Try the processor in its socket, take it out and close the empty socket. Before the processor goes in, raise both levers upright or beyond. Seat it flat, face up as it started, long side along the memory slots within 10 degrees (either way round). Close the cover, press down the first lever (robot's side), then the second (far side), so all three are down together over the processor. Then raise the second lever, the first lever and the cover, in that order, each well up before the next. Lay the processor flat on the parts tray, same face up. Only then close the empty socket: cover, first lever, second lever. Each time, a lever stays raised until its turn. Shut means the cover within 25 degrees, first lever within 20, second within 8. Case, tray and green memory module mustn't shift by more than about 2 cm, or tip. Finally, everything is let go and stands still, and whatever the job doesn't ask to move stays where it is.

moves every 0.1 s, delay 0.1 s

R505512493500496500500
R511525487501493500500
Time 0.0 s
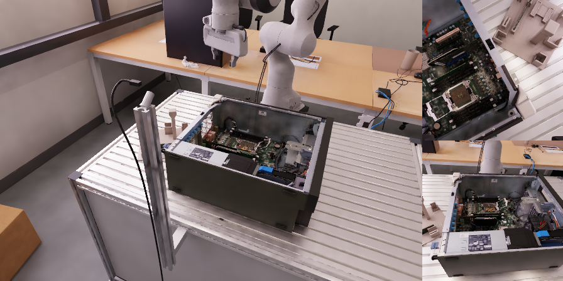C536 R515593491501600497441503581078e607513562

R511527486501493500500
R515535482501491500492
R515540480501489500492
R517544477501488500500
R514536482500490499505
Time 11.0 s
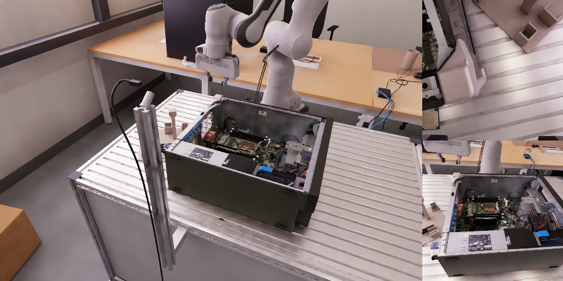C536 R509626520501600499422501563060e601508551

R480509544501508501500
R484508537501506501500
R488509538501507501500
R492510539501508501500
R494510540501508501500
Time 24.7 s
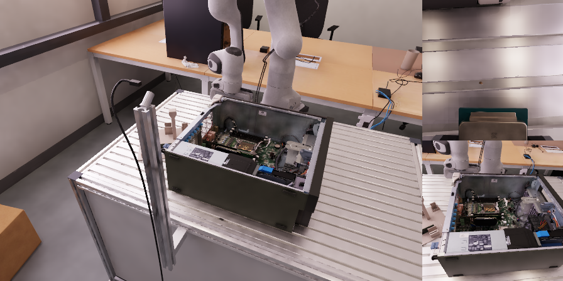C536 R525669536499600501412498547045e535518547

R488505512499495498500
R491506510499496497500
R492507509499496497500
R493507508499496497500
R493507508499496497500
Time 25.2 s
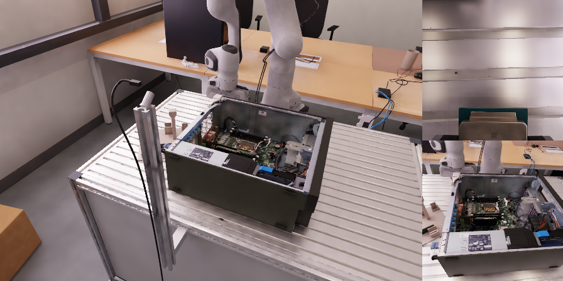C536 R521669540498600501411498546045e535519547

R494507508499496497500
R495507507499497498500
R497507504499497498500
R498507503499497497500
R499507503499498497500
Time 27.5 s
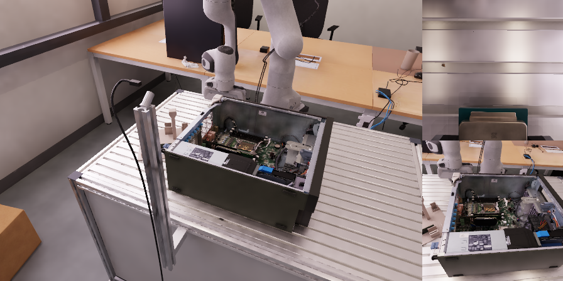C536 R519671542500600500409500542045e531521548

hold
hold
hold
hold
hold
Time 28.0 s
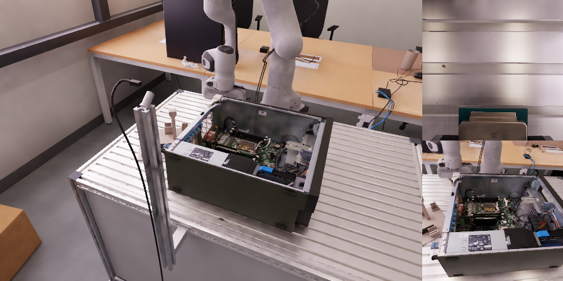C536 R519670542500600500409500542045e531521548

hold
Re499501501
R499501499e499501501
R498501497499501500500e499501501
R497501494e499501502
R495501492499502500500e499501502
R494501490498503500500e499501501
R493501488498504499500e500501502
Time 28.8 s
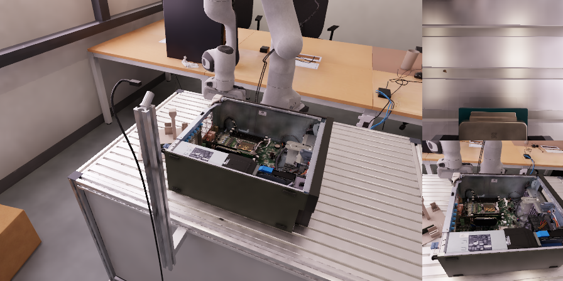C536 R518670541500600499410500543045e531521549

R491501487498504499500e500501502
R490501488497505499500e500501503
R491501491497505499500e500501503
R489501492497505500500e500501504
R486501492497505500500e500501504
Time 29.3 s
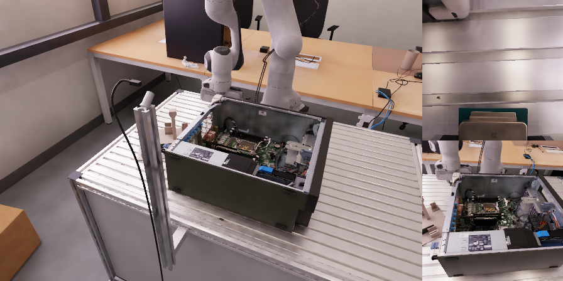C536 R514670536500600496412502547045e531521549

R485501493497505500500e500501503
R484502495497506499500e500501503
R484502497497506499500e500501503
R484503501498506500500e500501504
R485503505498506500500e500501504
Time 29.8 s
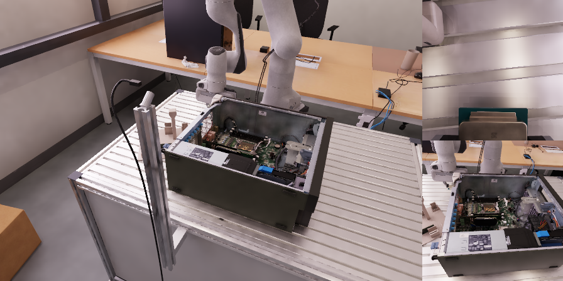C536 R508670535498600494415502553045e532521550

R486503508498506500500e500501504
R486504511498506499500e500501504
R488506514499506499500e500501503
R492506518500506499500e500501501
R496506520501505499500e499500498
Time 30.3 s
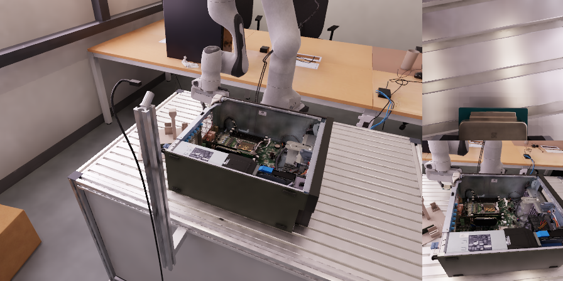C536 R501671539497600493419502559045e532521553

R498506521501505499500e499500499
R499505524501505500500e499500500
R502505525501505500500e499500500
R504505526501505500500e500500501
R507505528502505499500e500500502
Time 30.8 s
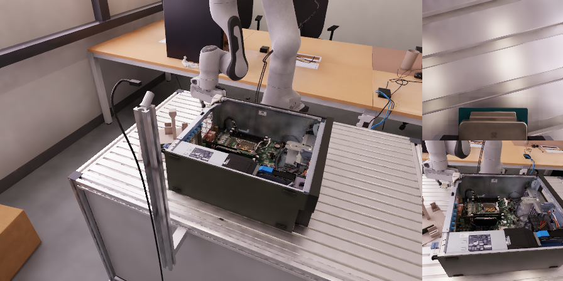C536 R499672547497600495423501564045e532521553

R509505526502505499500e500500502
R510504523502504499500e500500501
R511504521502504499500e500500501
R511503520502504499500e499500500
R511503519502503499500e499500500
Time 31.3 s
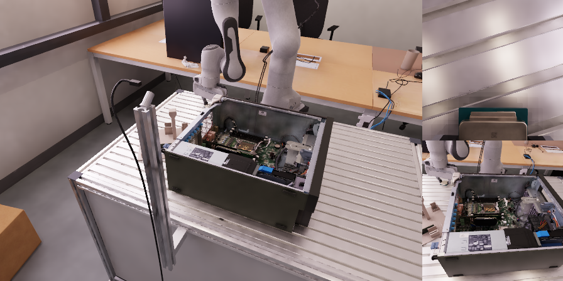C536 R502674556499600497427501568045e533521554

R511502517502503499500e499500500
R510502515502503499500e499500499
R508502513e499500499
R506501510e499500498
R504501507e499500498
